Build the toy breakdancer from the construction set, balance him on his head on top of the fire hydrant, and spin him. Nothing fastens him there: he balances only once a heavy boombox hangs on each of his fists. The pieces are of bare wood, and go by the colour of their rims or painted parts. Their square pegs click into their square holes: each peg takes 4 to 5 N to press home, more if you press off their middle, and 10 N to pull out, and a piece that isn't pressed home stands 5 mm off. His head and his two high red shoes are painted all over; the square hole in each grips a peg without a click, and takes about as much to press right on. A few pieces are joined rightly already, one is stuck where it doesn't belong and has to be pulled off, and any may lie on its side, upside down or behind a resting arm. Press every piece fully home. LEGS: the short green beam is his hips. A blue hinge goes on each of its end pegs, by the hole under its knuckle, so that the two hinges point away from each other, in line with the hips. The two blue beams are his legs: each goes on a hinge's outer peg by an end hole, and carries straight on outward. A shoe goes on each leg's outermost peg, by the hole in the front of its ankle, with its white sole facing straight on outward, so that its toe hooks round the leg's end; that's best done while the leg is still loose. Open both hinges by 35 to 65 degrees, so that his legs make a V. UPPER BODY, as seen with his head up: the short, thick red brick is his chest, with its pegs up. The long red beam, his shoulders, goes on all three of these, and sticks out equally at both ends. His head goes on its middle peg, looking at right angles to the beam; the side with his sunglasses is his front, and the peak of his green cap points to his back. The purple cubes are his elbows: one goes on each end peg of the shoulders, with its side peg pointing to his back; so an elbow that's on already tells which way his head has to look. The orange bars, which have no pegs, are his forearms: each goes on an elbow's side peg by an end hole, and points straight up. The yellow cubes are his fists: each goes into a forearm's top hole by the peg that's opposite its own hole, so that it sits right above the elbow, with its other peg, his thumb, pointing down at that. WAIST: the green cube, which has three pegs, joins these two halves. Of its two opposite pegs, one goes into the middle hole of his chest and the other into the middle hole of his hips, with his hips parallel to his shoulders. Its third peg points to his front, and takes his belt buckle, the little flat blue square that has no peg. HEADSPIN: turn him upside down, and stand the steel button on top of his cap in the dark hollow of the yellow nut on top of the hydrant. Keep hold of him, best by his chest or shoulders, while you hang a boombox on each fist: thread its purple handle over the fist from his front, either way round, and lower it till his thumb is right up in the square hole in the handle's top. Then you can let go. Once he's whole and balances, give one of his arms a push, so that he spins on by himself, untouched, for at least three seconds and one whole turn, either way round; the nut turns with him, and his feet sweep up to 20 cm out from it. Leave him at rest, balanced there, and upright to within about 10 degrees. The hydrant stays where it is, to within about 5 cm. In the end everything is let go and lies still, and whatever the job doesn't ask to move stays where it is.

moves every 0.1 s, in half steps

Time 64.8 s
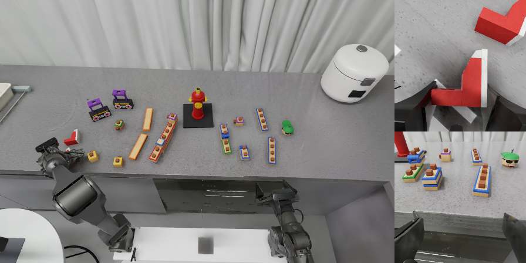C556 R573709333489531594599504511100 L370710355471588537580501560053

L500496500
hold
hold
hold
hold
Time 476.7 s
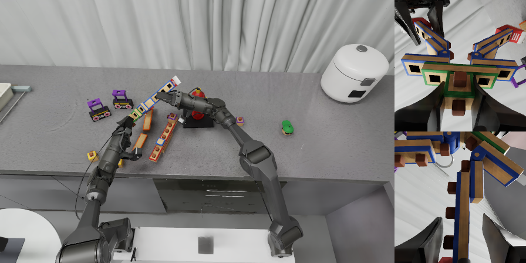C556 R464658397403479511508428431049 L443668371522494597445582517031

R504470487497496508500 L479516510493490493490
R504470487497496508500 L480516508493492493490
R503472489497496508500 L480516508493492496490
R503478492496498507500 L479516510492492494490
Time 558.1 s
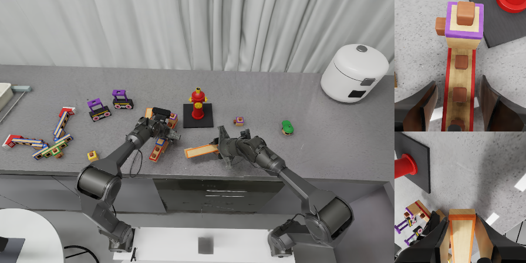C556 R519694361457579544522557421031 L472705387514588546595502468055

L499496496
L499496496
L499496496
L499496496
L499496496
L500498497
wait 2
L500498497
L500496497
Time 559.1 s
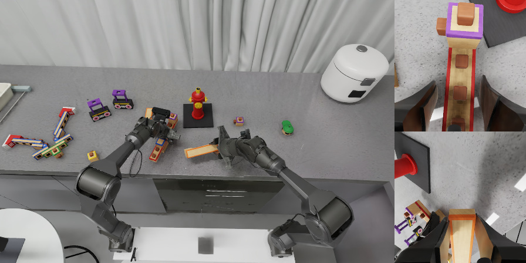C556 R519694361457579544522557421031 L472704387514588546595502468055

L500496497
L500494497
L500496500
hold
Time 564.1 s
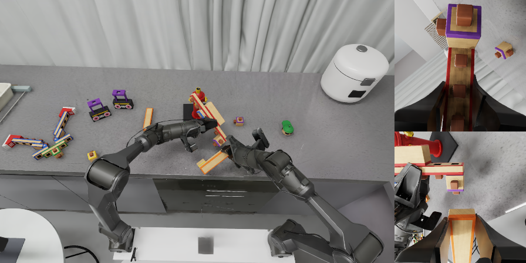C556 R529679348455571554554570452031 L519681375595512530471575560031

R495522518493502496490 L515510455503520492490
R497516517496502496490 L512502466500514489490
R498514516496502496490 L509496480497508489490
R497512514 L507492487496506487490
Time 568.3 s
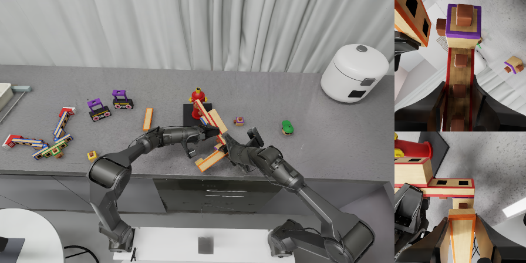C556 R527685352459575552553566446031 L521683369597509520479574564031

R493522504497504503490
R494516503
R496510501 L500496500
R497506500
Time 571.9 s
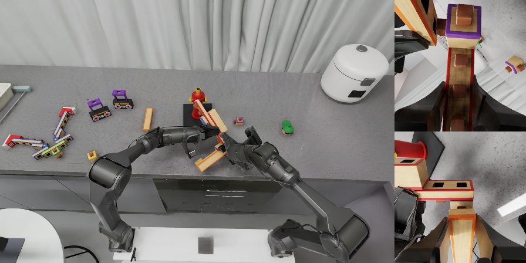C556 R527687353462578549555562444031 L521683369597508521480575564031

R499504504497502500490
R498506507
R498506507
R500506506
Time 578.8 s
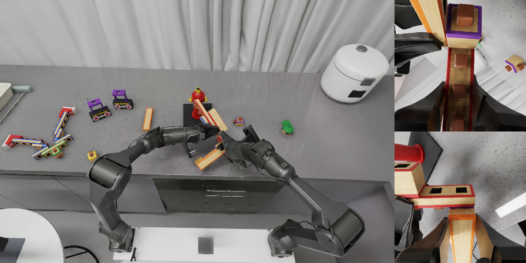C556 R526689356464580548555560442031 L521683369597508521480575563031

R499498496
R500498494
R500498494
R500498494
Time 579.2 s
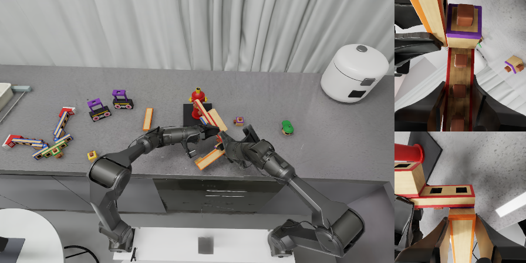C556 R526689356464580548555560442031 L521683369597508521480575563031

R499498496
R499498496
R500498494
R501498496
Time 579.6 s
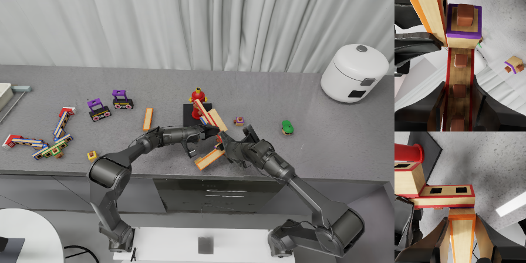C556 R526689356464580548555560442031 L521683369597509521480575563031

R501498496
R501498496
R501498496
R500498497
R500498497
hold
hold
R500498497
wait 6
R499496499500500503490 L499502504
R497492500 L497504506500498500490
R497494500501500504525 L497504506
R499494501501500504525 L497504506
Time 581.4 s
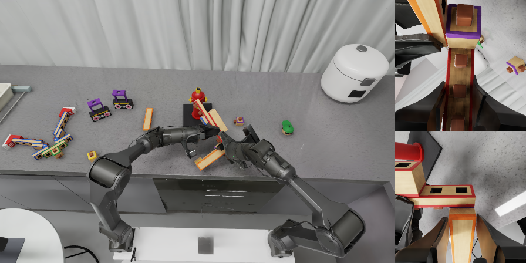C556 R526689355463580547556560442043 L521683369598508520481575563031

R499496501501502504520 L497504506
R500496503 L497506506
R500498503 L497506506
R500498503 L497506506
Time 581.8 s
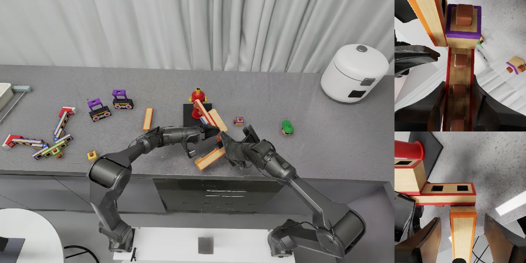C556 R526688355463580547555560442054 L521683369598508520481575563031

R500498503 L497506506
R500500503 L497506506
R500500503 L497504506
R500500503 L497504506
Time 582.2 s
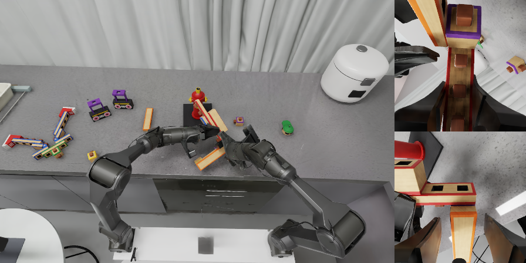C556 R526688355463580547555560442054 L521683369598508520481574564031

R500500503 L497504506
R499500504 L497504506
L497504506
L497504506
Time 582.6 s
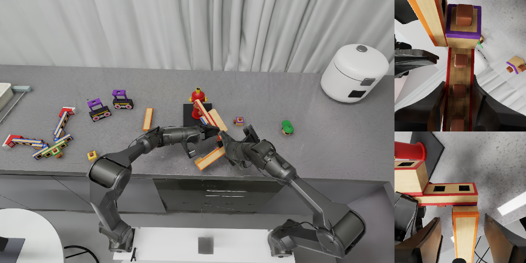C556 R526688355462579548554561442054 L521683369598508520481574564031

L497504506
L497504506
L499504504
L497504503
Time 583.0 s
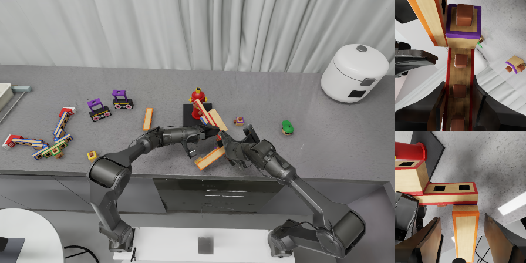C556 R526688355462579548553561442054 L521683369598508520480575564031

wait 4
R513480488
R522460474
R533436462507494493500
R542418460514488492500
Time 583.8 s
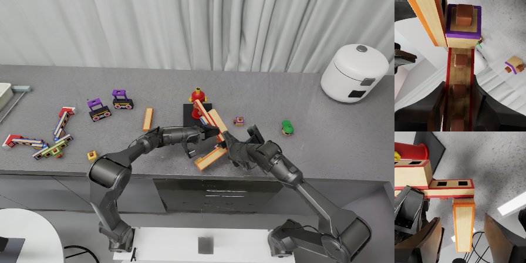C556 R529682352462578549554562444054 L521683369598509520480575563031

R537422470524480485500 L501496501496498499490
R530436479529476481500 L501490501493498496490
R526448486530476479500 L501474507480494488490
R523452489532476478500 L503458511471492481490
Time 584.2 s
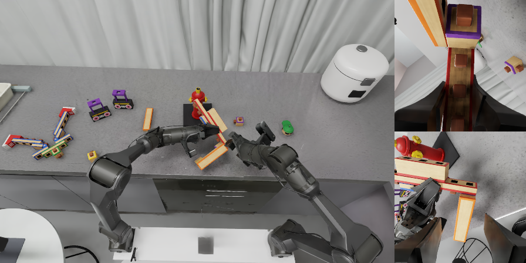C556 R534671348462573557565565460054 L521682370597507522481579558031

R519456490527478479500 L504444513465492475490
R514460492524482482500 L504432510465494472490
R511468495521484485500 L504424507465496470490
R511472495520486486500 L504420504465496470490
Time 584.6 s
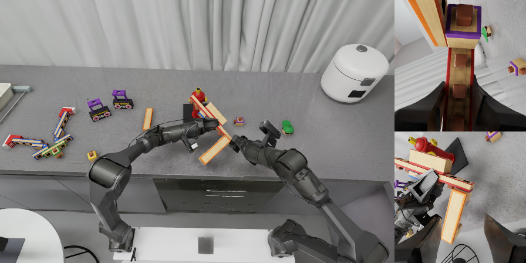C556 R537665346461568562573563476054 L521676373596500528489592538031

R510474496517488486500 L504416499467498468490
R509476497517488486500 L506416497467500468490
R507478499516490488500 L504416496467502468490
R506480500514490489500 L501416496468502467490
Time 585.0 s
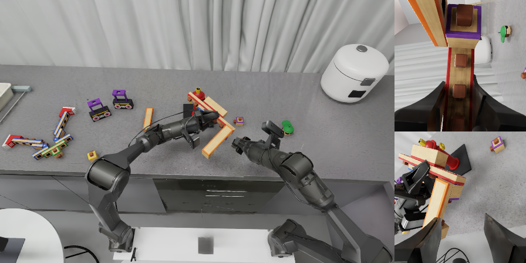C556 R539662345462565565578561485054 L522667375594492532503598518031

R503484503510494490500 L500416494468504467490
R501488504509494492500 L500416494468504467490
R500490506506496494500 L500416492467506465490
R499492504504498496500 L497416489470508465490
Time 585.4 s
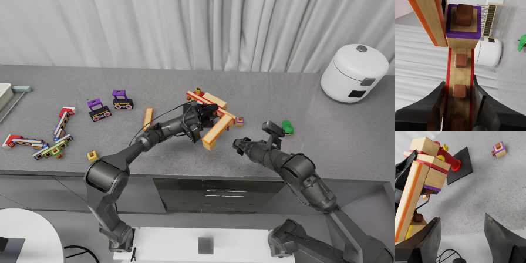C556 R539661345462564567580559490054 L521658376592483536519598498031

R499494504 L496418487470508465490
R497494506 L496416487470510465490
R497494506 L497416483471512464490
R497494506 L496416482471512464490
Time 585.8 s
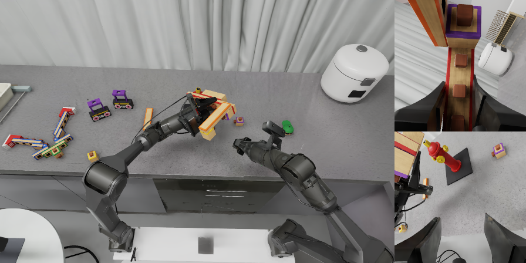C556 R539661345462564567580559490054 L520650377589475539536591478031

R497496506 L493416481472514466490
R498496507 L492416480474514464490
R498496507 L492418480474516464490
R497494506 L492418477475516466490
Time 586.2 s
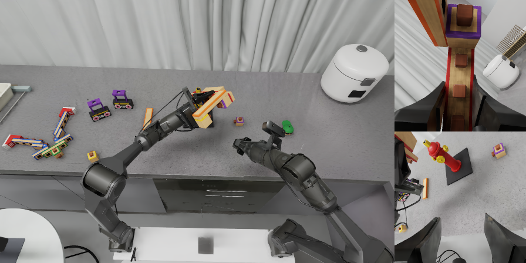C556 R539661345462564567580559490054 L518641378585467542550577460031

R497494506503498497500 L491418476475518466490
R499494504 L491418473477518464490
R499492504506496494500 L489420472477520464490
R501488504509494492500 L489422472478520466490
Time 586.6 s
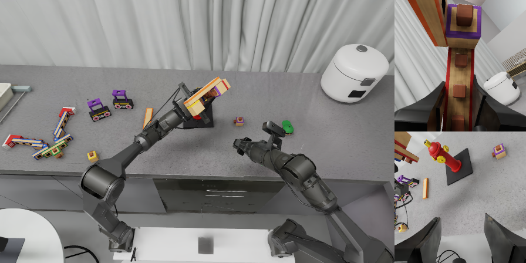C556 R539660345462563567581558491054 L516633378580459544560558445031

R503486506513494490500 L489422472478522466490
R504486504514492489500 L488422470479524467490
R503486506516492488500 L489426472479524467490
R501488507517490486500 L491432470481524469490
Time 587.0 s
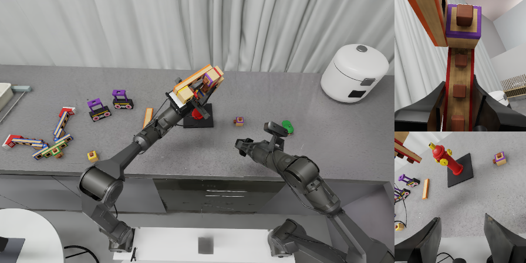C556 R541658345462561570584555497054 L513625378575451545564535431031

R500492508514494489500 L495446472490516479490
R498496510509496492500 L501460472500510489490
R496498510504498496500 L505468473507506496490
R496498510 L506472472508506500490
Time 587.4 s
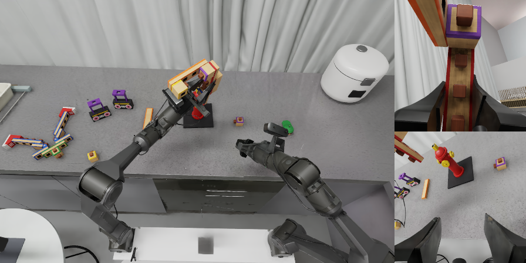C556 R541658345462559571585552501054 L512622378572449546564526427031

R496498510 L508472473508506500490
R496498510 L508474473508506500490
R496498510 L508474473510506502490
R496498510 L508474473510504502490
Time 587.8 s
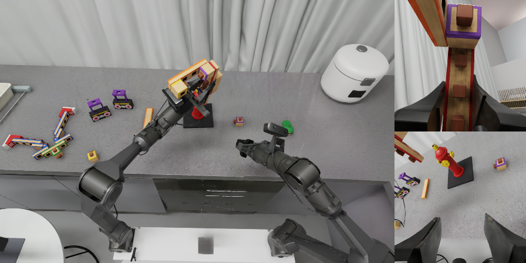C556 R541658345462559571585552502054 L512622378572449546564525427031

R496498510 L508474473510504502490
R496498510 L508474473511504500490
R496498510 L508472470511504500490
R494498508 L508472470513504502490
R494500508 L508474470513506502490
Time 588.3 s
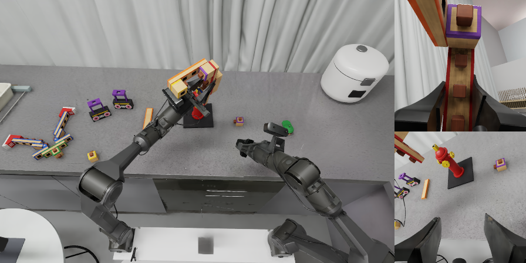C556 R541658345462559571585552502054 L512622378572448546564524427031

R494500508 L506474472511506503490
R494500508 L506474472513504502490
R496500507 L508474473513504502490
R496500507 L506474472513504502490
R496500507 L506474472513504502490
R496500507 L506474472513504502490
R496500507 L506474472511504503490
R496500507 L506474472513504502490
R496500507 L506474472513504502490
R497500506 L508474473513504502490
R499498504 L508474473511504503490
L508474473511504503490
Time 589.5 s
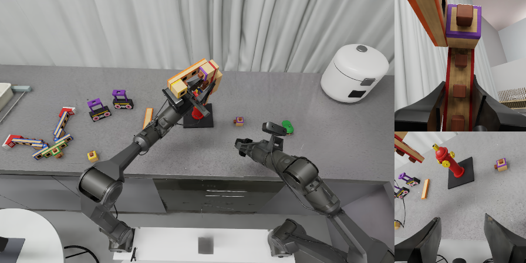C556 R541658345462559571586552502054 L512622378572449546564524427031

R503494503507496496500 L506470475502510493490
R503492503511494492500 L502464476490516484490
R504494504514492489500 L503468480481520477490
R506496503516492488500 L505472485476520476490
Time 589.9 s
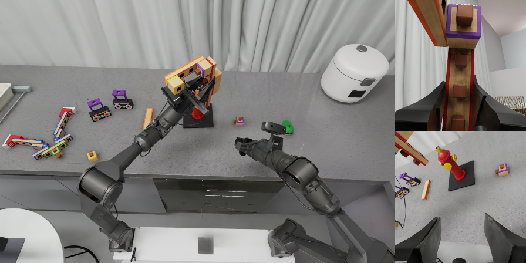C556 R541657347463557573587548507054 L511621379570447548562510422031

R506498500517492486500 L507484487476518476490
R506496500517492486500 L511494492474518478490
R503496500517492486500 L514504495472518480490
R503496500517490486500 L517514497471518481490
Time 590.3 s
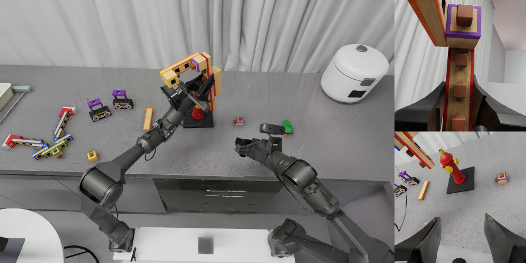C556 R541657347463554576590541514054 L510621381564446555556485419031

R503498500517490486500 L520520498471518481490
R503496500517490486500 L523522498471518481490
R503496500517492486500 L524524496471518481490
R503496500517492486500 L524524496473518481490
